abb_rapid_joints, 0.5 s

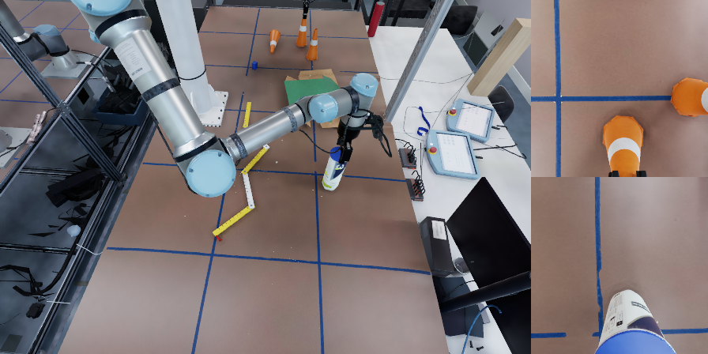R joints 68 -59 88 -98 130 31, 654 -459 213, 0 0 -100, -2 -100 0, 87. L joints -76 -96 -96 -92 -134 -20, 541 665 191, 0 0 -100, -1 -100 0, 21. Camera 421 -1128 995, -4 57 -82, 100 7 0
T_ROB_R: MoveAbsJ [68.5,-59.5,87.9,-97.7,129.8,30.6], vmax, fine, tool0;
T_ROB_R: g_MoveTo 87.3;
T_ROB_L: MoveAbsJ [-76.3,-95.7,-96.5,-92.2,-134.2,-19.7], vmax, fine, tool0;
T_ROB_L: g_MoveTo 20.5;

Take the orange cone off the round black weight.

T_ROB_R: g_MoveTo 87.6;
T_ROB_L: MoveAbsJ [-80.2,-97.2,-101.2,-82.3,-135.1,-14.4], vmax, fine, tool0;
T_ROB_L: g_MoveTo 0.4;
